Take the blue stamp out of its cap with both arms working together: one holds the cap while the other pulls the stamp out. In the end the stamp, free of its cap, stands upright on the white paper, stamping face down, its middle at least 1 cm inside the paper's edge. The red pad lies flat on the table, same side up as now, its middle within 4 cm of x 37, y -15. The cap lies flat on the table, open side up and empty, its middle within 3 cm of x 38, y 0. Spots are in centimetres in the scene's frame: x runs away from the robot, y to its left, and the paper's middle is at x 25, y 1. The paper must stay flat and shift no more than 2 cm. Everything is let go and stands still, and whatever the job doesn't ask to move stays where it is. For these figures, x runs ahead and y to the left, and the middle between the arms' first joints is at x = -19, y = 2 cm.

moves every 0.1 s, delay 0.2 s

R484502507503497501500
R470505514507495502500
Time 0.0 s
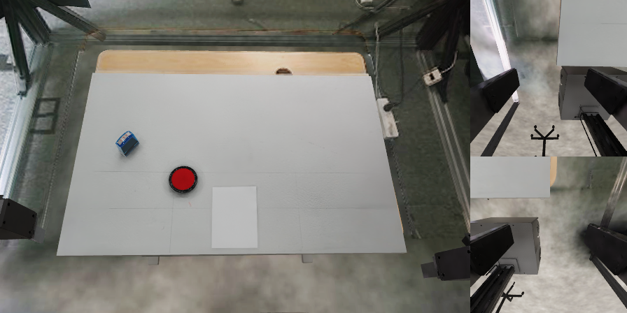C567 R609663262497600500600503502086e638636228 L404664276502600499600498504086e387635233

R457507518509493503500e492500505
R450507521511492504500e489501506
R449507522512491504500
R448508523511491503500
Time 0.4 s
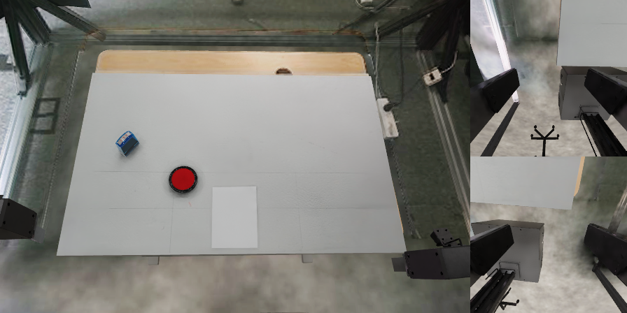C567 R593665268492599510599507511086e634637229 L404664276502600499600498504086e387635233

R448509523511491503500
R448508522512491504500
R448508522511491504500
R449509523511492503500e476508500
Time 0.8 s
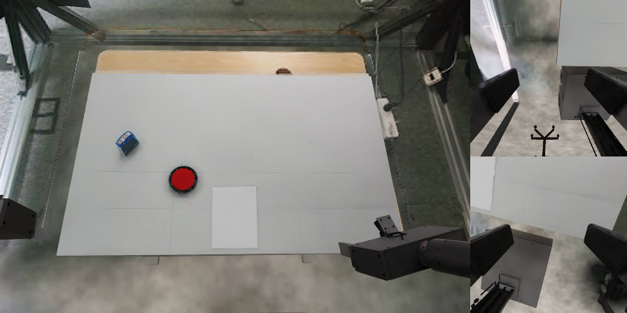C567 R571668276483595524596511525086e627639231 L404664276502600499600498504086e387635233

R449508524512492503500e476508498
R447509523512491504500
R448509523512491504500
R449509523511491503500
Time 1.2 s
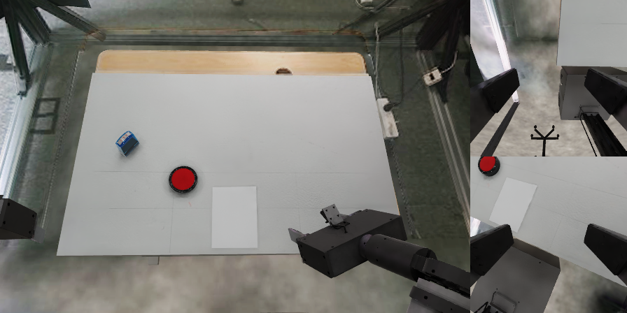C567 R546671285471588537591512540086e617642231 L404664276502600499600498504086e387635233

R448509523511491503500
R448508523512491504500
R449509523512491503500
R449509523512491503500
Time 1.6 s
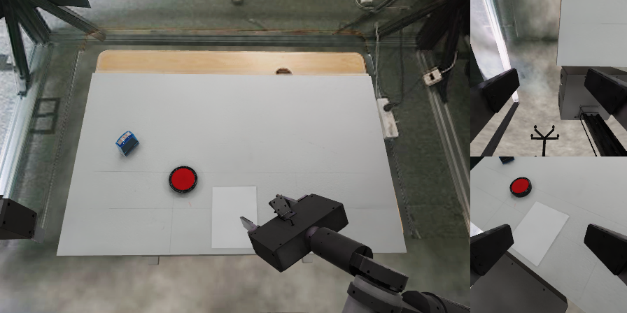C567 R518674294457577547582511557086e607643231 L404664276502600499600498504086e387635233

R449509524512492504500
R450510524512492503500
R459513522509493502500
R467515521506496501500
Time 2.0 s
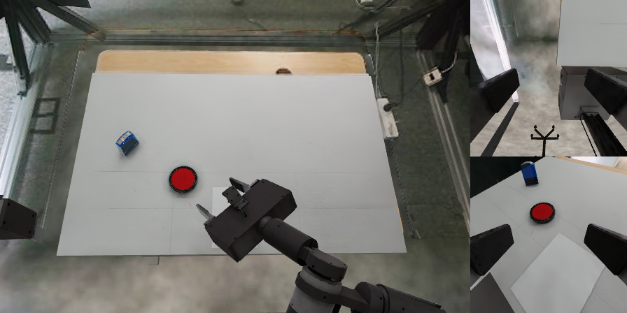C567 R494678303445564553573506568086e596641232 L404664276502600499600498504086e387635233

R482513515503498500500
R493510510e494490509
R500507507e499492509
R505504505
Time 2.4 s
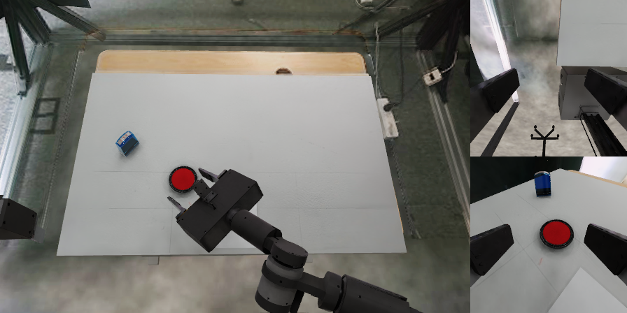C567 R480682309439558554568503574086e586638233 L404664276502600499600498504086e387635233

R505503504
R505502503
R505502503
R505503504
R503502502
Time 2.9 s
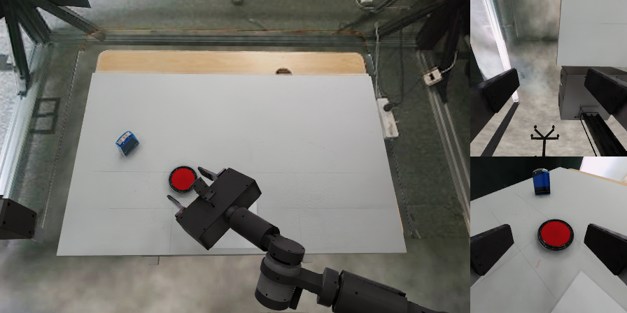C567 R480683310439558554568502574086e586636235 L404664276502600499600498504086e387635233

R502501501
hold
hold
hold
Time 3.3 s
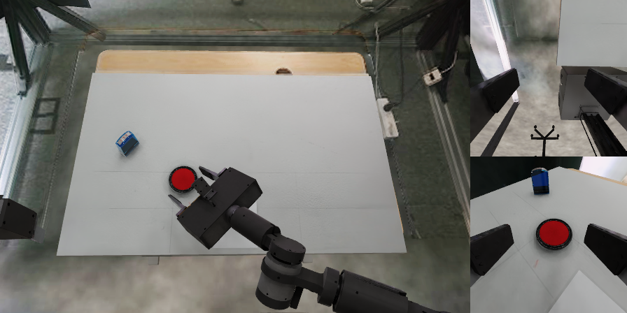C567 R480683310440558554568502573086e585636235 L404664276502600499600498504086e387635233

R497509509
R493517518
R491515515
R491513511
R492509507
R494505504e489490504
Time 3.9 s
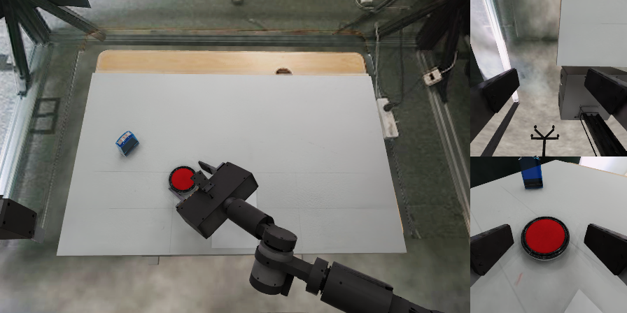C567 R479690316440559555569502573086e580634235 L404664276502600499600498504086e387635233

R496503503e495491506
R498502503
hold
hold
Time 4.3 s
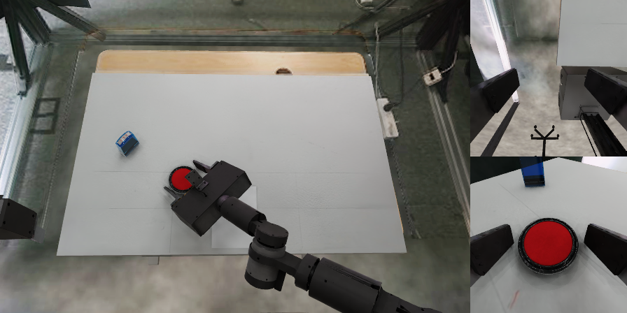C567 R476693318440559555568501573086e574630236 L404664276502600499600498504086e387635233

hold
hold
R500499500500500500460
R500498500500500500460
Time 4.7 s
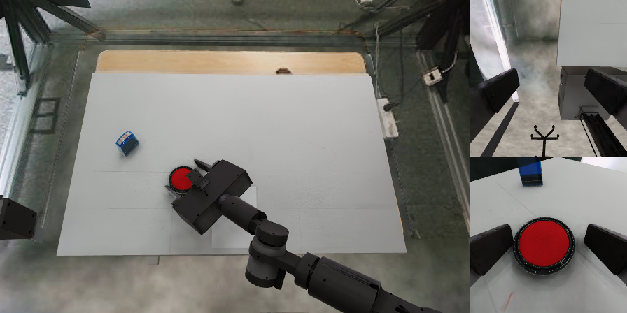C567 R476693319440559555568501573086e574629236 L404664276502600499600498504086e387635233

R500499500500500500460
R500500500500500500460
R502486500500501500460
R502473500
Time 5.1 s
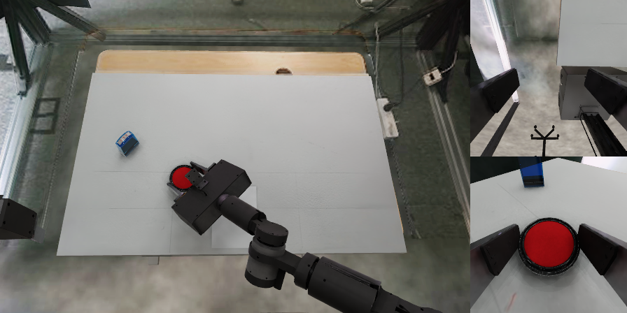C567 R476692318440558555568501573067e575629237 L404664276502600499600498504086e387635233

R524478503501502500490e537499516
R547488505500505500490e552506513
R558497507500506499490
R560502507500506499490
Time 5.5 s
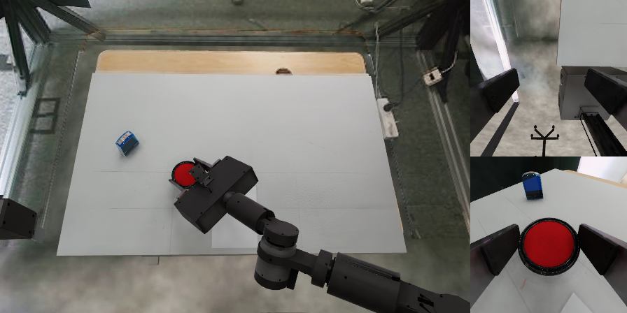C567 R482684318441558556570502571067e585629241 L404664276502600499600498504086e387635233

R561503506500506499490
R560502506500507500490
R559502506500507500490
R559502505500506499490
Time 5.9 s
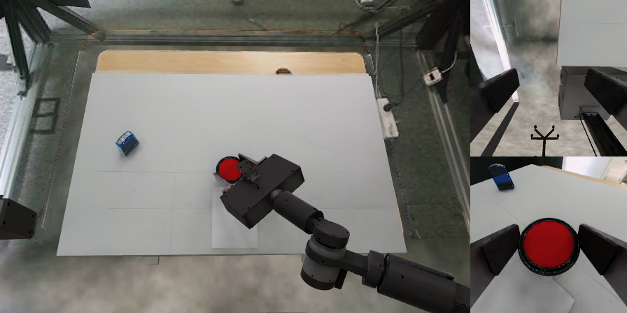C567 R507684322447559561576502565067e607634241 L404664276502600499600498504086e387635233

R559502505500506499490
R559502505500507500490e535504481
R548506505500505500490e526505481
R537511503500504500490
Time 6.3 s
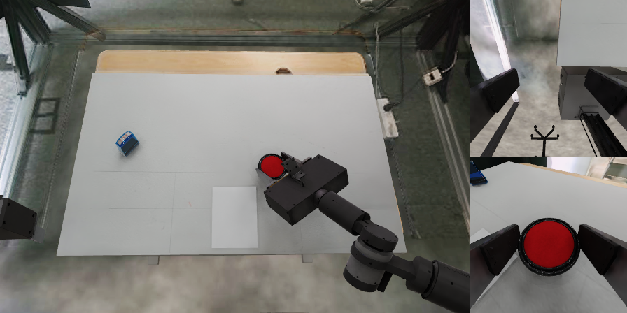C567 R532685325453559566582502557067e623636235 L404664276502600499600498504086e387635233

R521514501
R506516500
R501511500
R500507500
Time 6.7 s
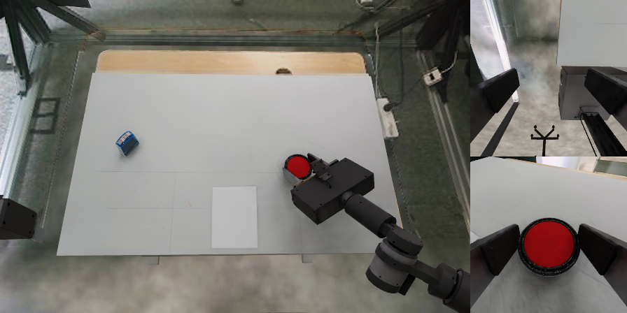C567 R546690326457559568585501552067e631638229 L404664276502600499600498504086e387635233

R500504500
R499503500
hold
hold
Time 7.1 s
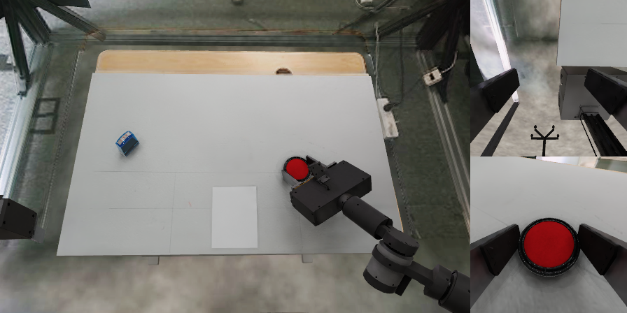C567 R546693326457559569585501553067e630639228 L404664276502600499600498504086e387635233

hold
hold
R500500500500500500520 L508501513504504499464
R500500500500500500520 L515503526508508498464
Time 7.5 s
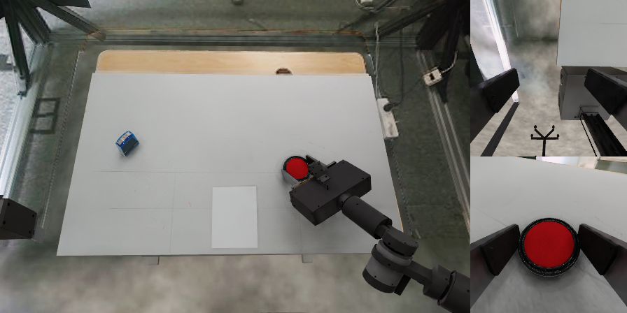C567 R546693327457558569585501553067e629639228 L404664276502600499600498504086e387635233

R500500500500500500512 L522504538511511497487
L527504546514513497500
R503490495 L528504549515514496500e498495504
R506479491 L528505549514515496500e499496504
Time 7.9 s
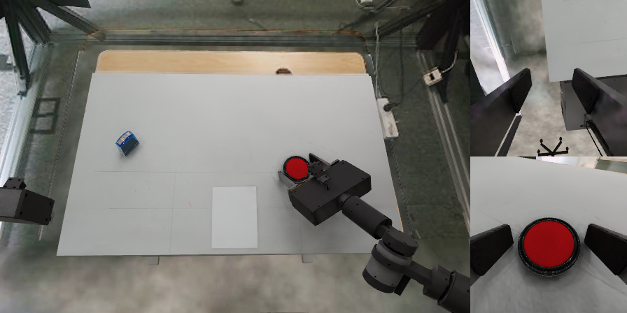C567 R546693327457558569585501553087e630639228 L412665289506599512599495489052e387634234

R496474485499497498500 L528505548514514497500
R486472480497494497500 L529504548515514496500
R474475477494492496500 L528504548514514496500
R465478475492490494500 L527505547514513496500
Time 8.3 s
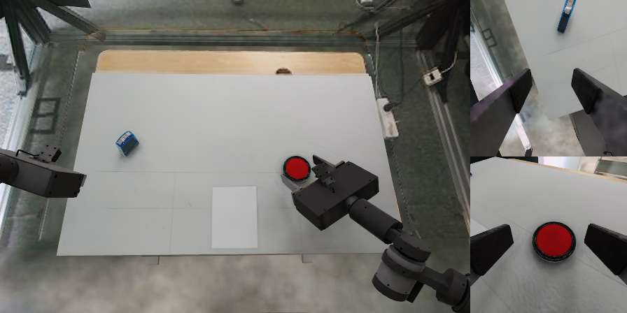C567 R545684321456560566584501555087e633636230 L423667311516594532594496466051e388632236

R469482480494491495500 L523509538511510497500
R475485484496493496500 L518513530507507498500
R484490489497495498500 L511512518504503499500
R490494494498497499500 L506510507
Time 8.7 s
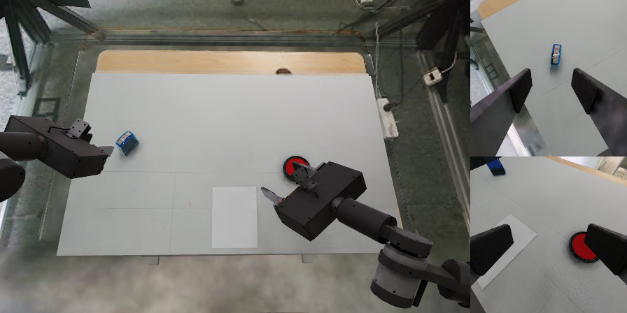C567 R532675311452569554575501566087e630628240 L433671330526586544586500449051e390632238

R495497498e494503501 L502505503
Re497505498
hold
hold
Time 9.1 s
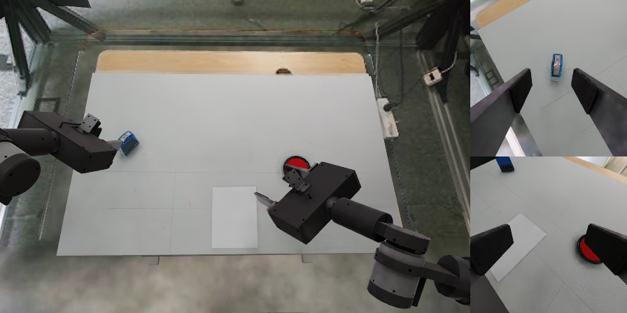C567 R528673308451571550573501569087e627626242 L435674334528584546585501448051e392632239

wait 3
L507513504500504500500
L514525508500508500500
L515525510499506500500
L513524510499503500500
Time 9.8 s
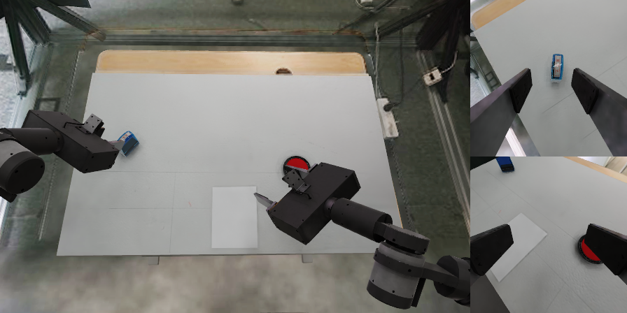C567 R528673308451572550573501569087e627627242 L437678335529584545583501444051e393632239

L509517508
L506512506
L503505504
hold
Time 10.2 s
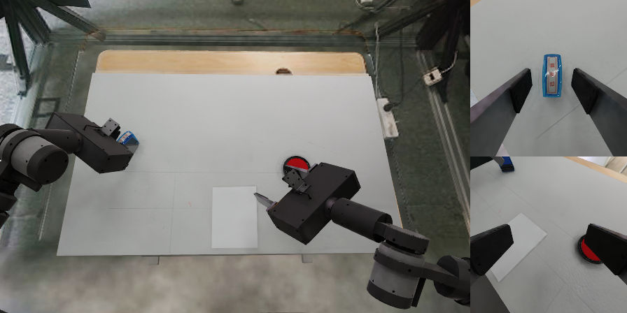C567 R528673308451572550573501569087e627627242 L442687339531585543580501440051e397630241

hold
hold
hold
R496511504508499507482 L500500500500500500460
R492522508515498514482 L500500500500500500460
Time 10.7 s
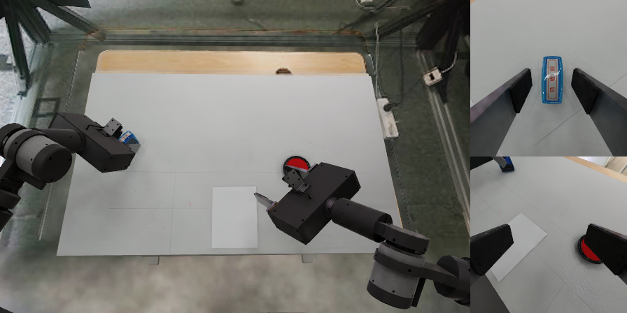C567 R528673308451572550573501569087e627627242 L442688339531585543580501440051e398630242

R490529508517497516493 L500500500500500500473
R488530510517497517500 L500500500500500500481
R482525515512498512500 L500500500500500500482
R475518519508498508500 L500500500500500500482
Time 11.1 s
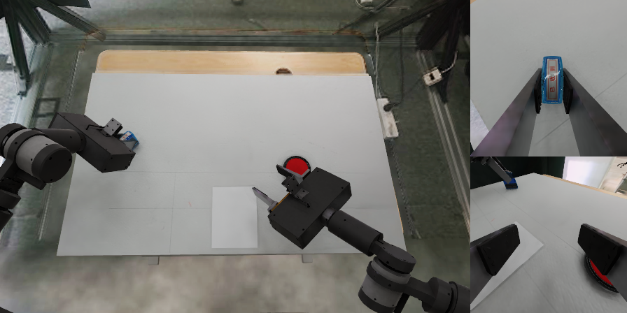C567 R526680313440552561571501570071e629639228 L442688339531585543580501440019e398630242

R480507516504499505500 L503486499
R485500509 L505472499
R494502504 L523476497501502500490
R498499501 L540486493
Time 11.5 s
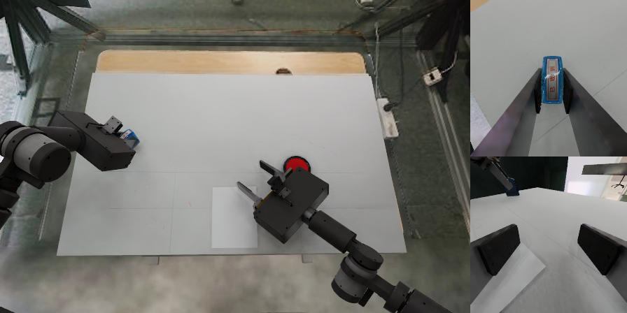C567 R517689319432534565569502572070e613650218 L443684339531585543580501440019e399630242

L548494491500502500490
L550499491500503500490
L551500490500503500490
L550500490500503500490
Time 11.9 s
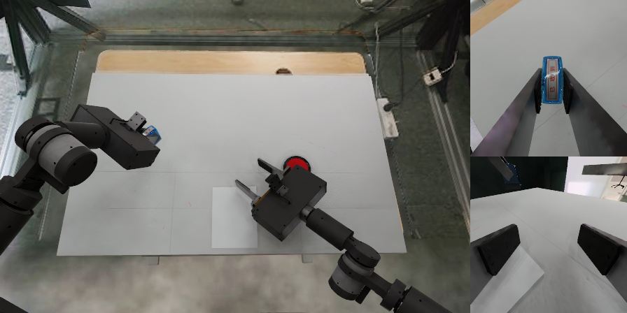C567 R516689320432534565569502572070e611650219 L461678337533584543578501438019e407628245

L550499491500503500490
L551499491500503500490
L551499491e524484507
L551499491500503500490e523481508
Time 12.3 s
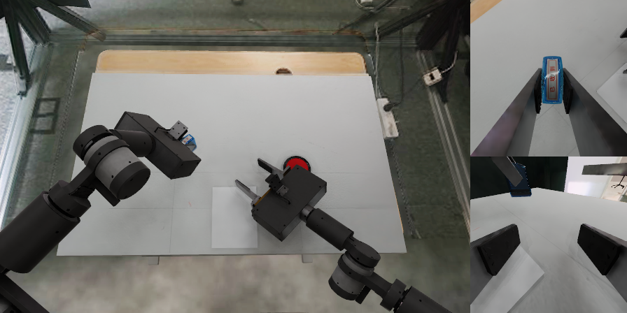C567 R516689320432534565569502572070e611650219 L482679333534585540575501434019e419627246

L546499492500503500490
L544498492500502499490
L530499495
L517499497e507487505
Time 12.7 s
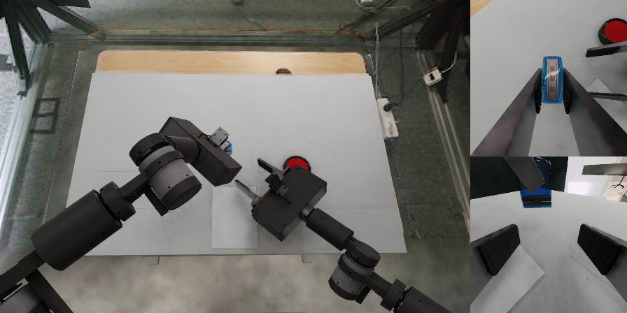C567 R516689320432534565569502572070e611650219 L503679329536585539573500432019e430620249

L507499499e500491505
hold
hold
hold
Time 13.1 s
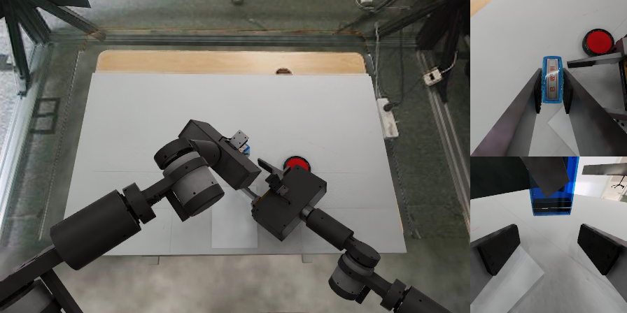C567 R516689320432534565569502572070e611650219 L511678328537584539572500431019e435616250

hold
R496498506
R493497512
R491497512
R490498511
R492499508
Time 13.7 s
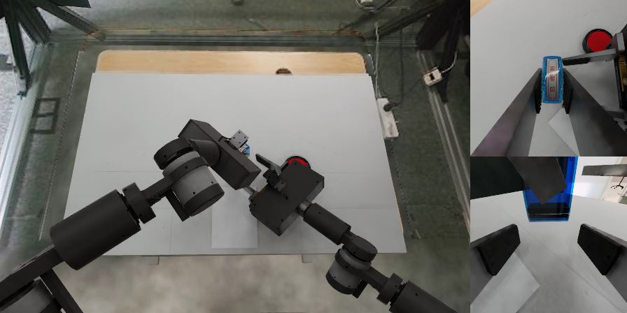C567 R514688324432534565569501572070e609648222 L511678328537584539572500431019e435616250

R494499505
R497500503
hold
hold
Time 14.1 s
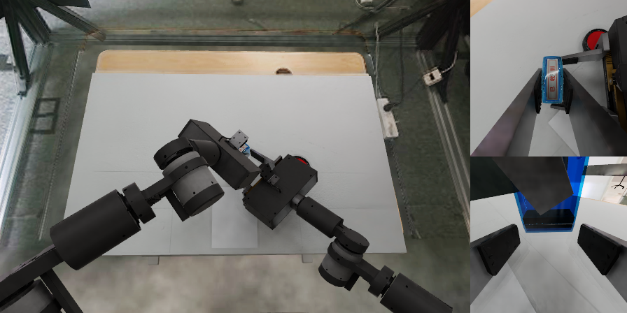C567 R511688326432534565569501572070e605647224 L511678328537584539572500431019e435616250

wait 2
R500500500500500500495
R500500500500500500495
R500500500500500500490
R500500500500500500490
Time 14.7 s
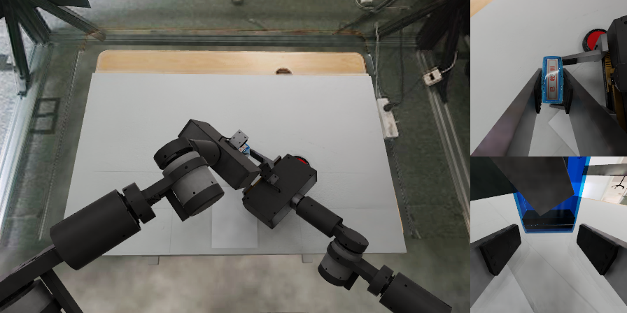C567 R511688327432534565569501572068e605647224 L511678328537584539572500431019e435616250

R500500500500500500490
R500500500500500500490
R500500500500500500490
R500500500500500500490
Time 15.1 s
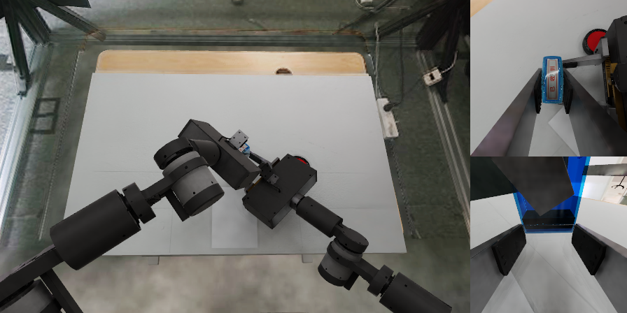C567 R511688327432534565569501572053e605647224 L511678328537584539572500431019e435616250

R500500500500500500490
R500500500500500500490
R500500500500500500495
R500500500500500500495
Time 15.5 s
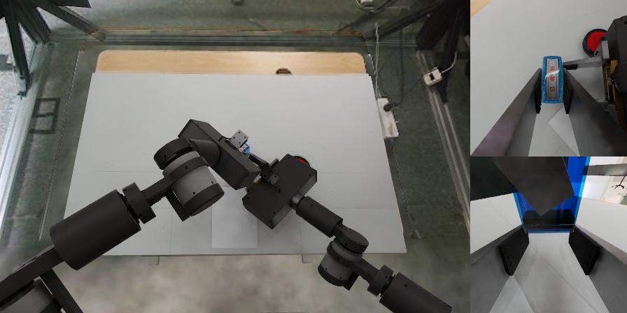C567 R511688327432534565569501572047e605647224 L511678328537584539572500431019e435616250

R500500500500500500495
R500500500500500500505
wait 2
L500496500
L500492500
L500488500
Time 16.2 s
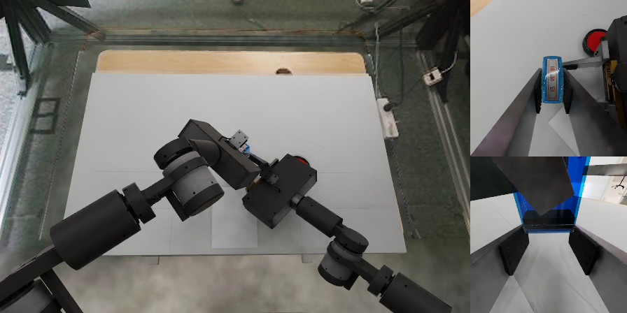C567 R511688327432534565569501572047e605647224 L511678328537584539572500431019e435615250

L500485500
L501486500
L501488500
L500493500e496493504
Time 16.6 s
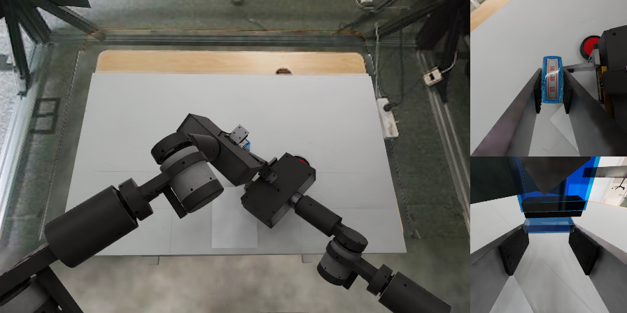C567 R510686327431533565569502572047e604647225 L511673328537584539572500431019e435614250

Le496495504
hold
hold
hold
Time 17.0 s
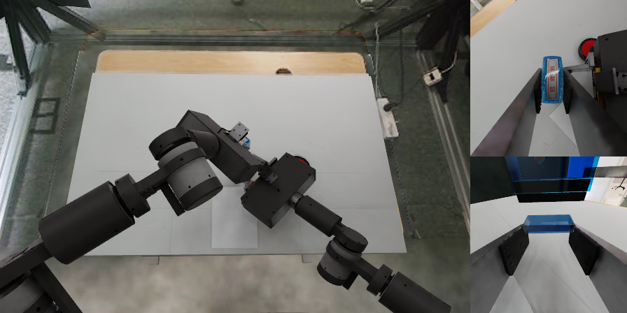C567 R510686327431533565569502572047e604647225 L511670328537585539572500431019e433613252

L490503489
L480506478
R500502500494500494500 L471510468
R500503499488500487500 L464512461
R502504500486500483500 L468515458
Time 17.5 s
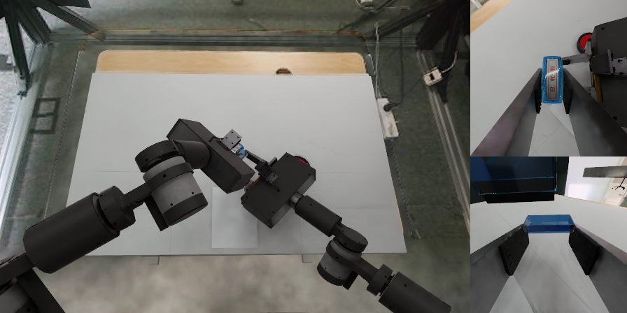C567 R510688326432536564569502572047e605644227 L506670322538584539572500431019e426620250

R502503502485500483500 L475516456e480541468
R502503502484500484500 L495516457e503539465
R501502501485500484500 L514518459
R500501500488500488500e466466515 L524515466
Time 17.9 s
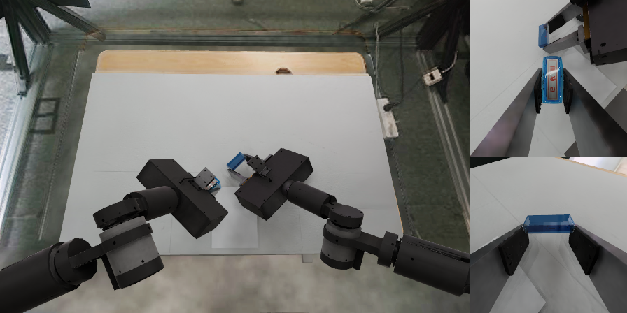C567 R510691326444565552569502572047e608623249 L494677304537584539572501431019e414635240

R498499501491500491500e472491502 L525514472e525517476
R497503497493501495500 L517514483e521515477
R498503498496501497500 L507515492
R499503499 L502512498
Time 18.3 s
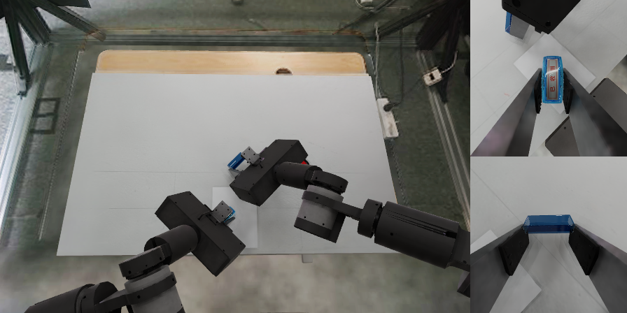C567 R511692326457580541569500573047e596608256 L503682291537584540572501431019e420644231

R499503499 L501509499
Re500511496 L500505500e508506489
Re501511496 L500503500e509506488
L501502499
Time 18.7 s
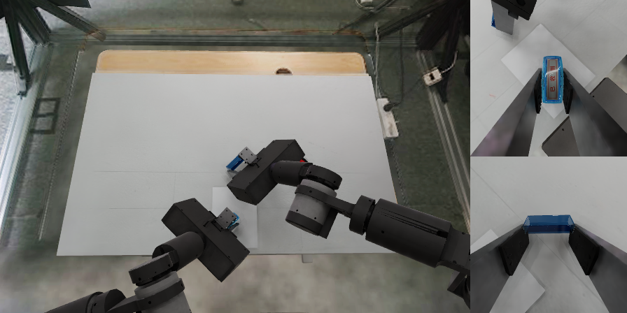C567 R510693325459583538569501572047e592608256 L505688289537584539572500431019e423647227

hold
hold
hold
hold
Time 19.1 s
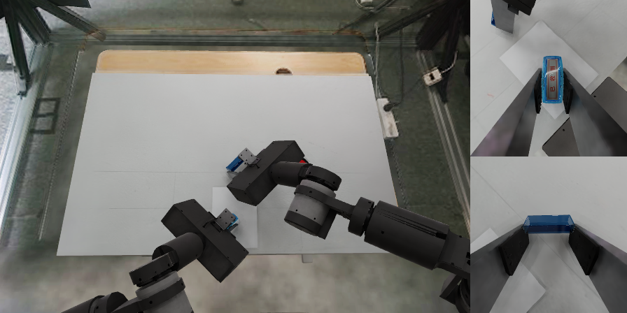C567 R510693325459583538569501572047e592610255 L505688289537584539572500431019e424648224

R500500500500500500527 L500500500500501500532
R500500500500500500527 L500500500500501500532
R500500500500500500508 L500500500500500500517
hold
